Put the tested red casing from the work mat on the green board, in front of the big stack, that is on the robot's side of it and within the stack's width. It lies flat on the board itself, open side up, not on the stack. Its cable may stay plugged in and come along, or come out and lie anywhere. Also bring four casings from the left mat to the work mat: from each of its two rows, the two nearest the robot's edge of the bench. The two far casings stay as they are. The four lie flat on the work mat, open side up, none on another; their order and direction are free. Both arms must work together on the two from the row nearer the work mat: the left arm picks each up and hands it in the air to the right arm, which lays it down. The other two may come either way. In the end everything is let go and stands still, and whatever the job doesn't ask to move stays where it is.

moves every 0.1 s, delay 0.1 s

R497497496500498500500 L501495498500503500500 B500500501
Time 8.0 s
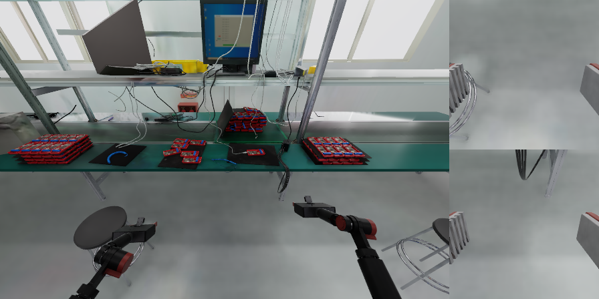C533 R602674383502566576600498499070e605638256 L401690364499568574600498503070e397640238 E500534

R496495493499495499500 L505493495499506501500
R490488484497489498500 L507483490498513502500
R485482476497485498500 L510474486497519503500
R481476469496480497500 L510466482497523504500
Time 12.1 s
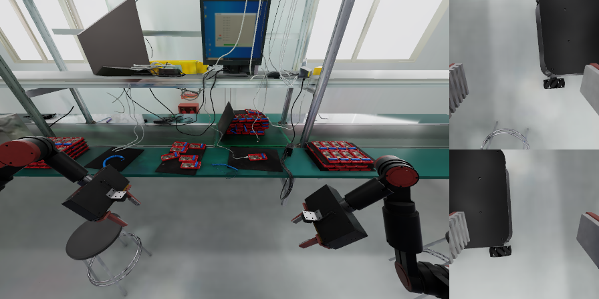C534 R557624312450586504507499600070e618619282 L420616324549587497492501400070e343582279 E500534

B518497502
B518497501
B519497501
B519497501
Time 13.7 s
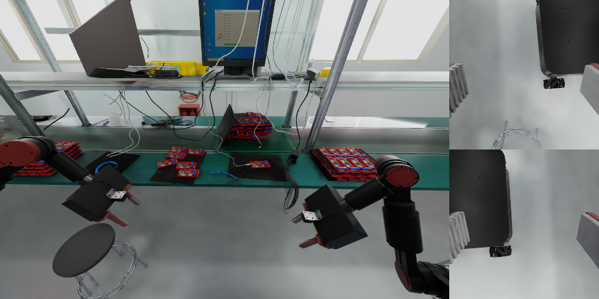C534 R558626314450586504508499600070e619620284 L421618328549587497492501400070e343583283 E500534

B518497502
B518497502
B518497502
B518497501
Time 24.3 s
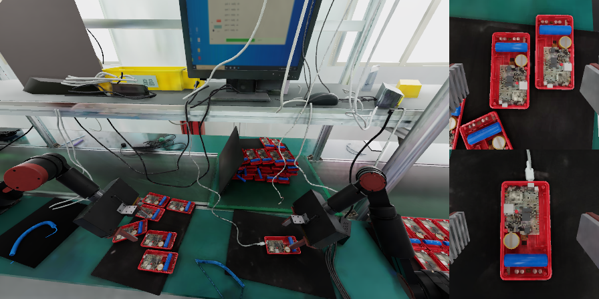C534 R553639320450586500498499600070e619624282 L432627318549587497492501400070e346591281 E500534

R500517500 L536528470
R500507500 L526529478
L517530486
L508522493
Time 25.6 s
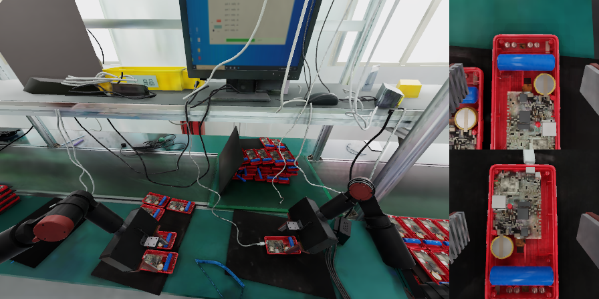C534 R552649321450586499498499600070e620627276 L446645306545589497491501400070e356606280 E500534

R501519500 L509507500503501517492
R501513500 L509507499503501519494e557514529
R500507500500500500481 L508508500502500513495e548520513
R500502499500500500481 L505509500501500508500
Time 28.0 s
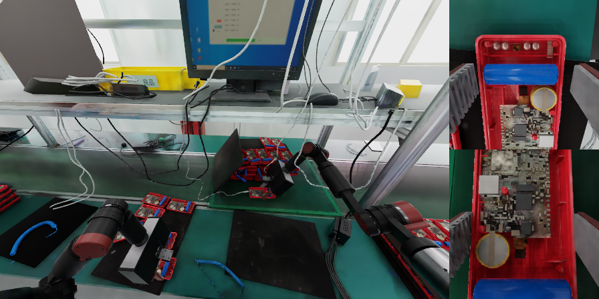C534 R544649378451587502505500600059e598598309 L449650302520598499490501401059e391627281 E500534

L468495505498499481508
L469497505498500481506
L478499502498500488505
L483501502498498493500
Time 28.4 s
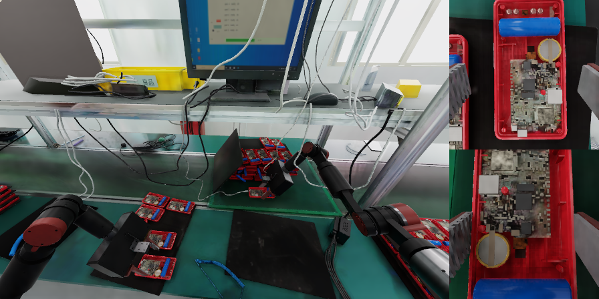C534 R544649378451587502504500600059e596598309 L438646304545589497490502401068e373628268 E500534

L493501500499500496500
L497502499
L499502500
L499501500
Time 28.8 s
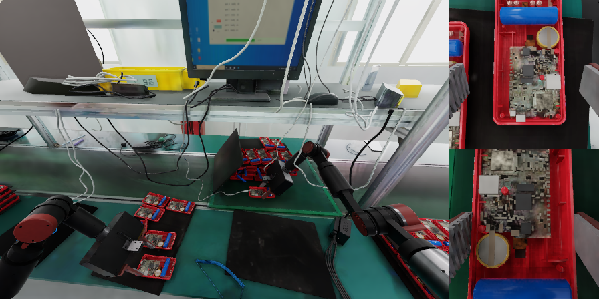C534 R544649378450587502505500600059e596598309 L435646304549587496490501400069e370628263 E500534

hold
L498502500
hold
hold
hold
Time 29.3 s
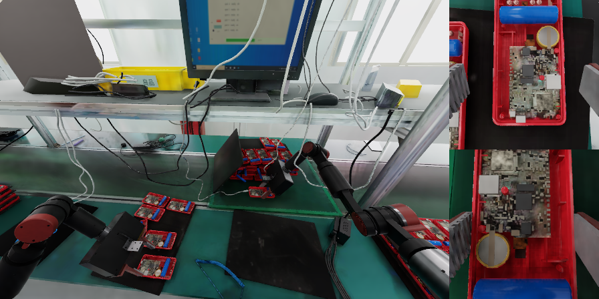C534 R544649378450587502505500600059e596598309 L435647304549587496490501400069e370628263 E500534

R499506500 L499505499
R499512500500501501490 L499510498500499500500
R500513500 L499515498
R500511500 L500518499
R500505500500500500514 L500514499
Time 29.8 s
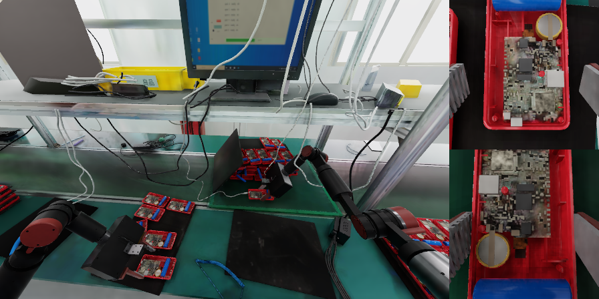C534 R543653378450587503505500600059e596600308 L435651304549587497491501400069e370630259 E500534

R500501500500500500512 L500510499
R500500500500500500507 L500505499500499500482
L499501500500499500482
L500500500500500500490
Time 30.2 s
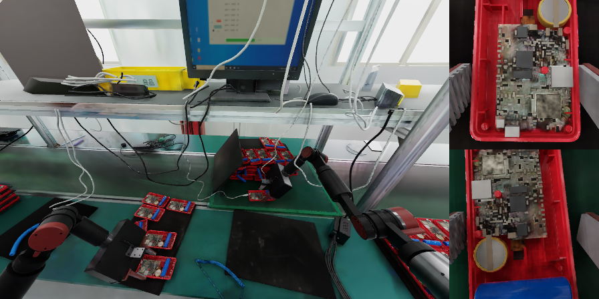C534 R543654378450586503505500600070e596600308 L435655304549587497491501400061e370631256 E500534

L500501500500500501492
L500500500500500500492
L500500500500500500492
R500494500
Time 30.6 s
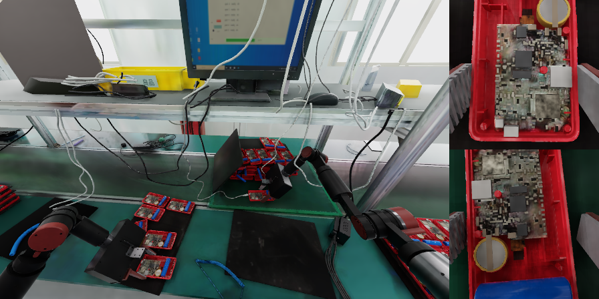C534 R543654378450586503505500600070e596600308 L435655304549587497492501400059e371631256 E500534

R500488500
R499475499e495496502 L500494500
R498463498e494493503 L500487500
R486466482501500502500 L502474501
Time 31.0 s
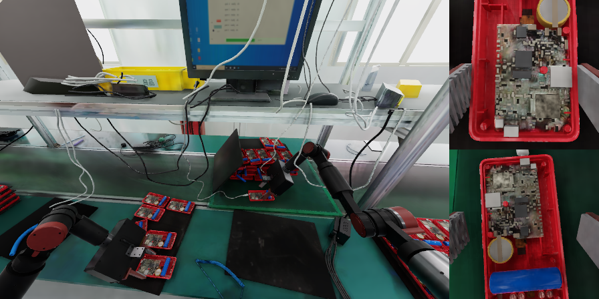C534 R543646378450586503505500600070e595600308 L435653303549587497492501400059e371630258 E500534

R476471467501500503500 L504461503
R470480459501500504500 L524470513
R468486455501500504500 L544481524
R467488455500500504500 L551490525
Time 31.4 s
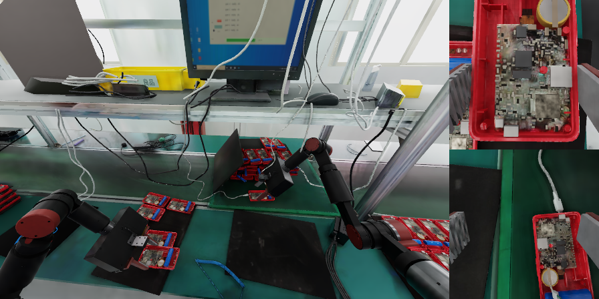C534 R533635364446584504506499600070e592607303 L442642307549587497492501400059e376627271 E500534

R466489454500500505500 L553493528
R466488454501499505500e475522478 L554495527
R467488455500500504500e473518478 L553495526500499500490
R466488454500500504500 L548495524
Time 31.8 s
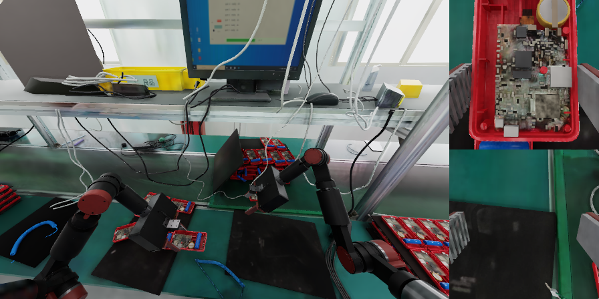C534 R519629344440580504506499600070e584617294 L464639319549587497492501400059e392623286 E500534

R467488455500500504500 L541496520
R469497465500500503500 L527497514
R470505474501500503500 L517497509
R480509488 L508499504
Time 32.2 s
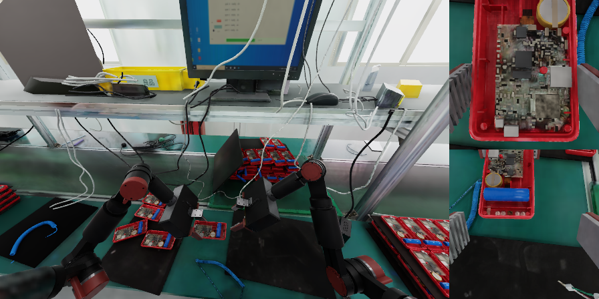C534 R505626327436576505507499600070e575623286 L479638326549587497493500400059e404619293 E500534

R488510497 L503499501
R495506500
R499502500
hold
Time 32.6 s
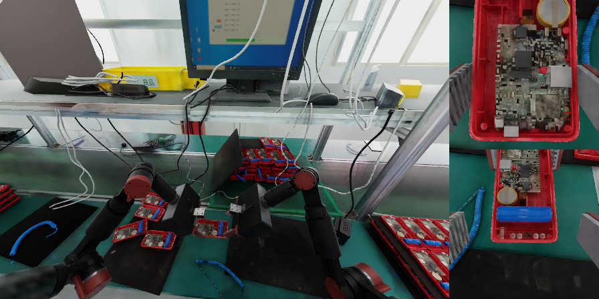C534 R501629325435576505507499600070e573625282 L480638327549587497493500400059e405618293 E500534

hold
hold
hold
hold
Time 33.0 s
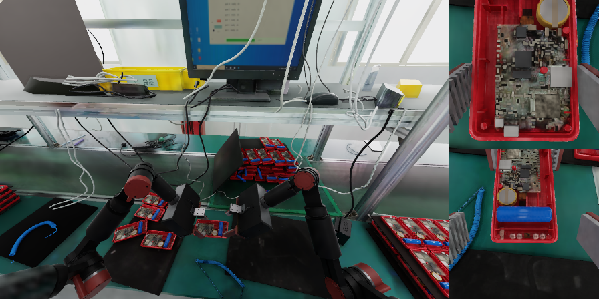C534 R500629325435576505507499600070e573625282 L480638327549587497493500400059e405618293 E500534

hold
hold
hold
R495505500499499499500
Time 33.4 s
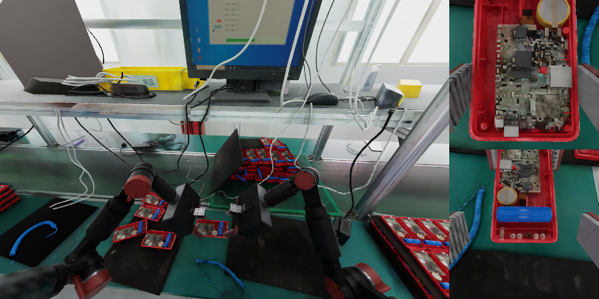C534 R500629325435576505507499600070e572625282 L480638327549587497493500400059e405618293 E500534

R491510501
R486516502
R483521502
R486517501
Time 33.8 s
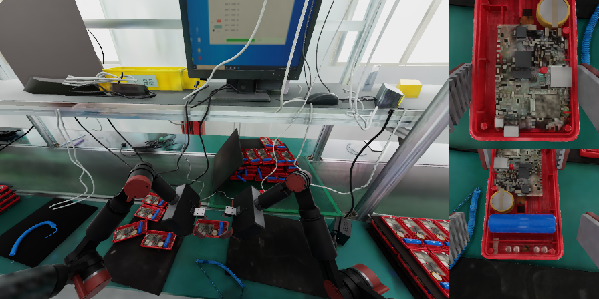C534 R496634326435576504507500600070e571626281 L480638327549587497493500400059e405618293 E500534

R490512500
R495506500500500500481
R499502500500500500481
R500500500500500500489
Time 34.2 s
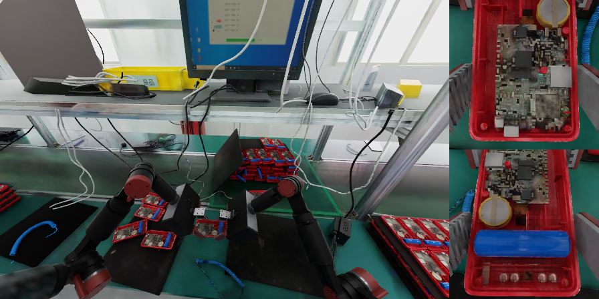C534 R492639326435576504507500600061e570627278 L480638327549587497493500400059e405618293 E500534

R500500500500500500492
R500500500500500500492
R500500500500500500492
L500500500500500500514
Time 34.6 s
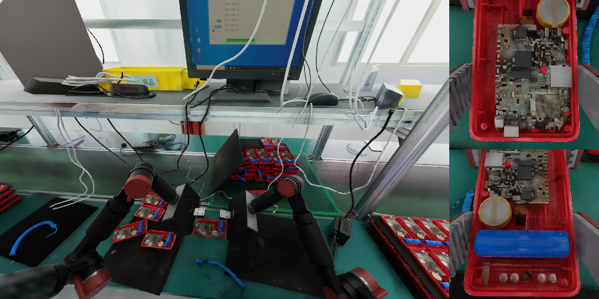C534 R492639326435576504507500600060e570627278 L480638327549587497493500400059e405618293 E500534

L500500500500500500512
L500500500500500500507
hold
hold
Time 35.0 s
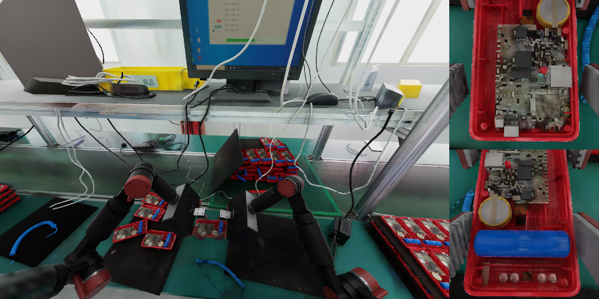C534 R492639326435576504507500600060e570627278 L480638327549587497493500400070e405618293 E500534

hold
R507500499 L497495500
R514500499 L494490501
R531501499 L482484501
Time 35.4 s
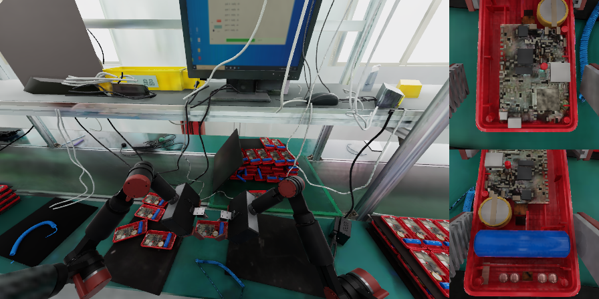C534 R494639326436576504506500600060e572627278 L480636327549587497492501400070e404618294 E500534

R545501498 L470481500
R556503500500502500490 L456492500
R562505502500504499490 L447505500
R563505503500504499490 L444510498
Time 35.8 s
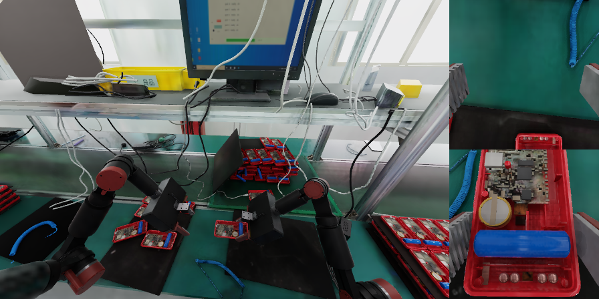C534 R514640326436576505508500600060e583631276 L465631327549587497493501400070e396617293 E500534

R562505503500503500490 L444510498
R564504503500504500490 L442510498500500500500
R564504503500504500490 L442510498
R564506503500504500490 L455516498
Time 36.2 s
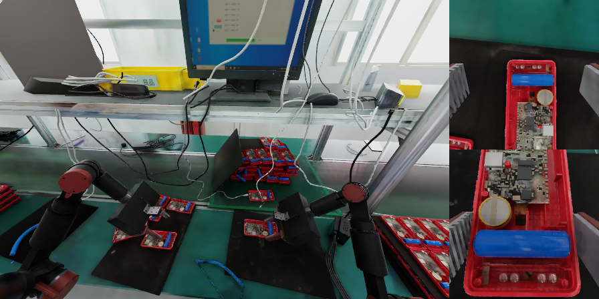C534 R541641327436577509513500599060e599633272 L441635326549587497492501400070e380619285 E500534

R564506503500504500490 L467522498
R556512502 L483519499
R549518500499502500490 L495516499
R531515499 L500508500
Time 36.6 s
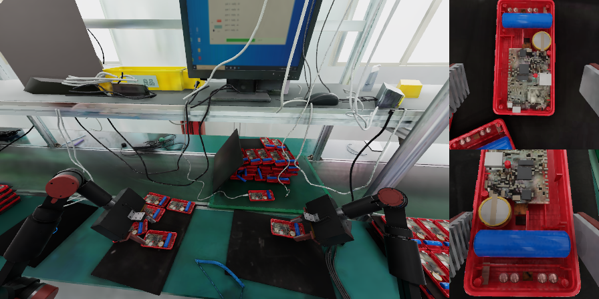C534 R566645329437577512517499599060e613633267 L429643325549587497493501400070e371621277 E500534

R517511499 L500502500
R507505499
R502502500
hold
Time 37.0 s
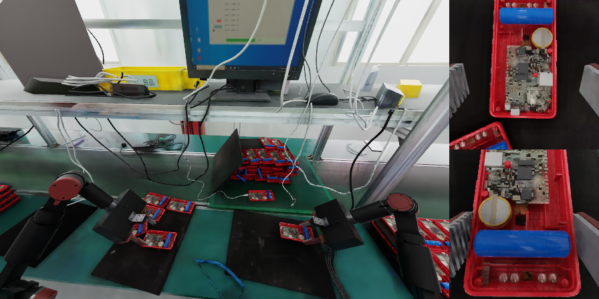C534 R573650328437577511518500598060e618633263 L429644325549587497493501400070e371622276 E500534

hold
hold
hold
hold
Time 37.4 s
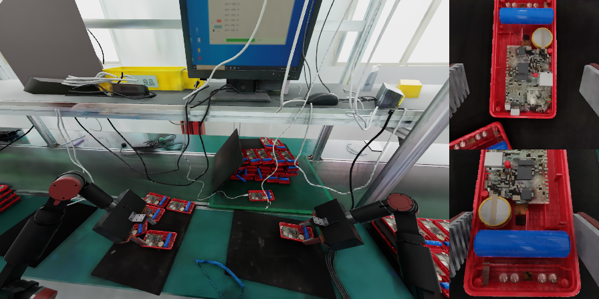C534 R573650328437577512518500598060e618633263 L429644325549587497493501400070e371622276 E500534

hold
hold
hold
R500503500 L501507500500501499500
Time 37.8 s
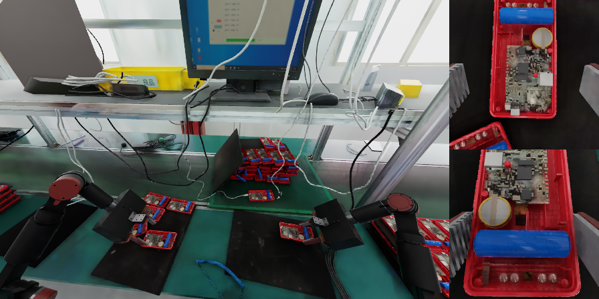C534 R573650328437577512518500598060e618633263 L429644325549587497493501400070e371622276 E500534

R501507499 L502514501
R501511499 L501519501
R501514500501500500490 L501522500500501500500
R500512500 L501518499
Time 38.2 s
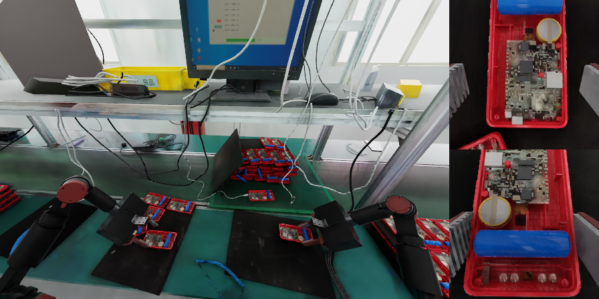C534 R573653328437576512518499598060e618634261 L429650326550587497491501400070e372624274 E500534

R500507499 L500512500
R500503500500500500514 L500507500500500500481
R500501500500500500512 L500502500500500500481
R500500500500500500506 L500500500500500500490
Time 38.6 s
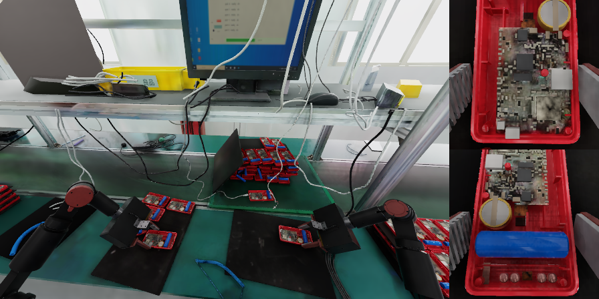C534 R574656328437577513518499598067e618634259 L430655326550587496491501400061e372625271 E500534

L500500500500500500492
L500500500500500500492
L500500500500500500492
R500494500 L500494500
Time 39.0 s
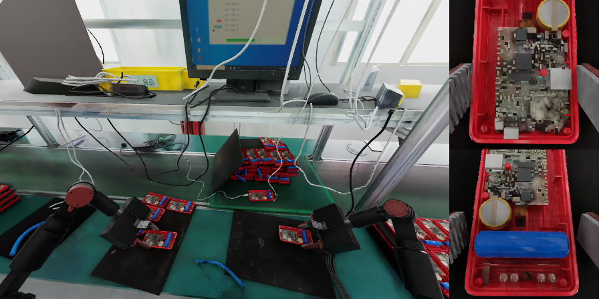C534 R574656328437577513518499598070e618634260 L430655326550587496491501400059e372625272 E500534

R500487500 L500488500
R498473500 L502474500
R495460500 L504461500
R474465500500499500500 L526470501
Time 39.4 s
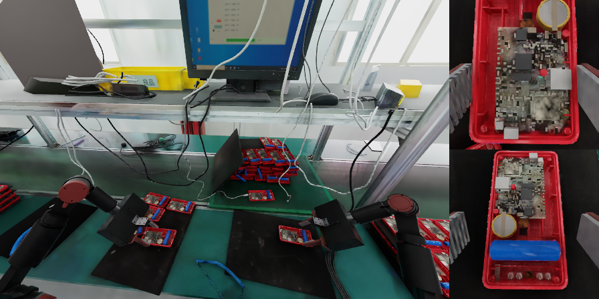C534 R573648328437577512518500598070e617633264 L430647325550587496490501400059e373623275 E500534

R454472499500498500500 L548481502
R445479497501497500500 L558489501
R442483498501496500500 L559493501500499500490
R442486498500496500500 L558495501
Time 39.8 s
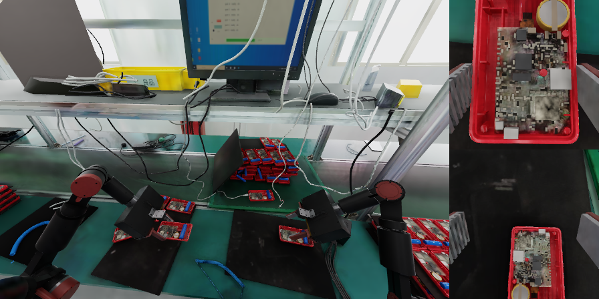C534 R554636327436576511516499599070e607631274 L450640326549587496491501400059e384621285 E500534

R443485497500497500500 L558496502
R441485497501497500500 L553496501
R441485498501497500500 L546496501
R441484497500496501500 L531498500
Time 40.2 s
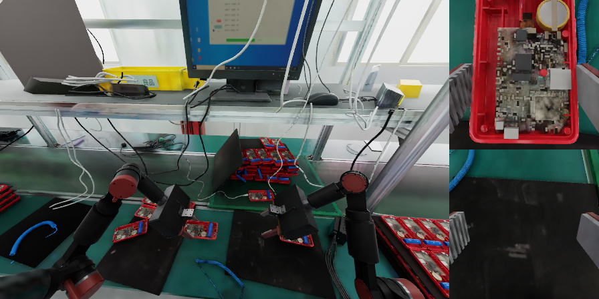C534 R529630326436577508511499599070e591629281 L473638327549587496492500400059e400620291 E500534

R441485497500496500500 L519498500
R448494498 L508499500
R455502499500498500500 L503499500
R471508499
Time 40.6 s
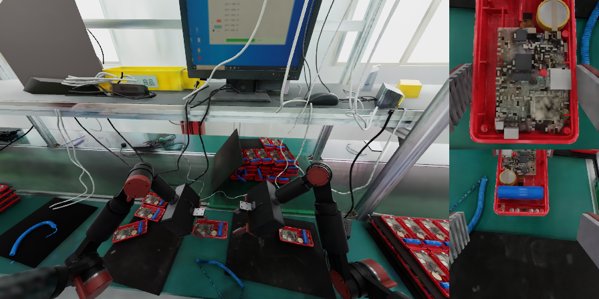C534 R506626325436577505507499600070e577624285 L480638327550587496492501400059e406619292 E500534

R486510500
R495506501
R499502500
hold
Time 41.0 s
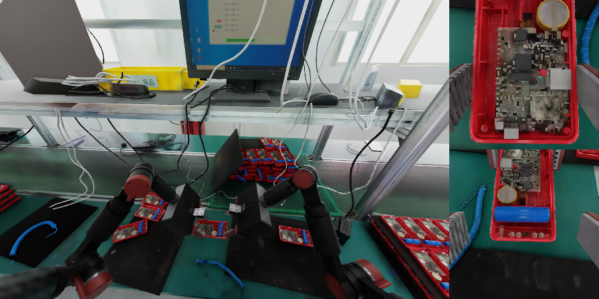C534 R500629325436577505506499600070e574624284 L480638327550587496492501400059e406619293 E500534

hold
hold
hold
hold
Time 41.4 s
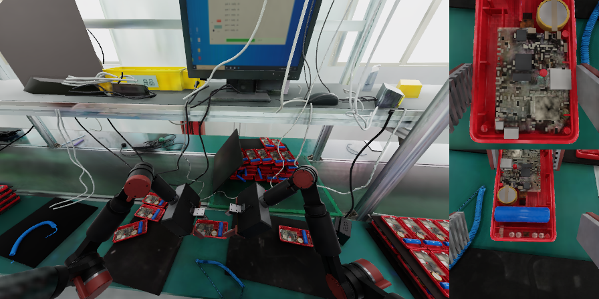C534 R500629325436577505506499600070e574624283 L480638327550587496492501400059e406619293 E500534

hold
R495505501
R491511501500501501500
R487517501
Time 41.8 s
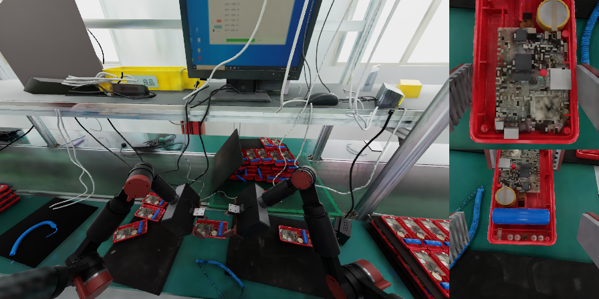C534 R499631325436576505507499600070e573625283 L480638327550587496492501400059e406619293 E500534

R483522501500502500500
R486518501
R491512500
R495506500500500500481
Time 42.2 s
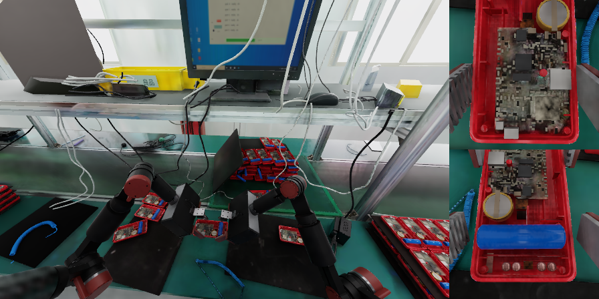C534 R493638326436576506509499600070e572627279 L480638327550587496492501400059e406619293 E500534

R499501500500500500481
R500500500500500500489
R500500500500500500492
R500500500500500500492
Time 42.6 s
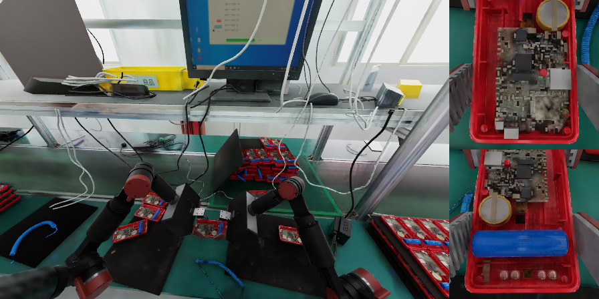C534 R492639326435576506509499600060e572628278 L480638327550587497492501400059e406619293 E500534

R500500500500500500492
L500500500500499500514
L499500500500499500512
L500500500500500500506
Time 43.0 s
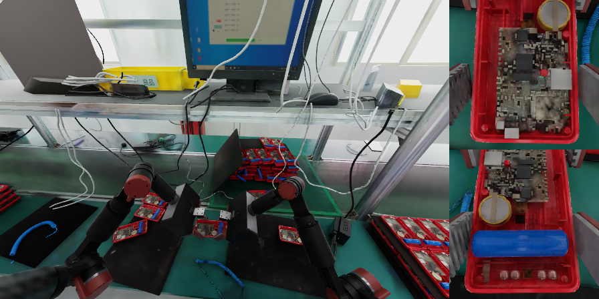C534 R492639326435576506509499600060e572628278 L480638327550587497493501400067e406619293 E500534

hold
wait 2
R507500499 L496494501
R514500499 L493489501
R530501497 L481483502501498499500
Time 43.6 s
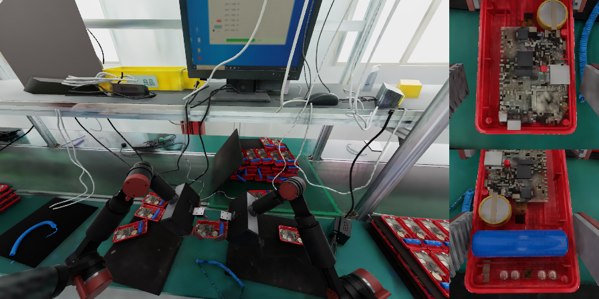C534 R494639325436576506509499600060e573628277 L480636327550587497492501400070e405619293 E500534

R543501494 L470479502501497499500
R554503489499502500490 L455488504500494499500
R558504484499503500490 L445498505500491498500
R560505481500503500490 L440502504500490498500
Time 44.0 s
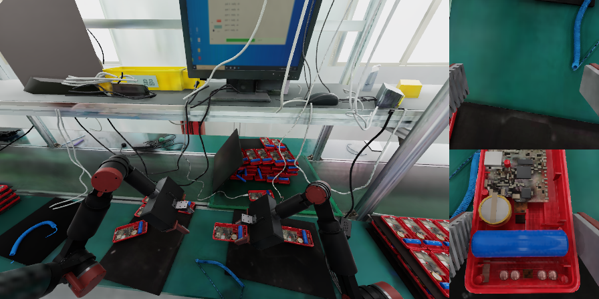C534 R513640322435576507510500599060e584632274 L464630328552585501499502400070e396618292 E500534

R559505481500503500490 L441502504500490497500
R561506480500503500490 L440504504500490497500
R559505481500503499490 L441506504500490498500
R558506481499504499490 L442507504500490498500
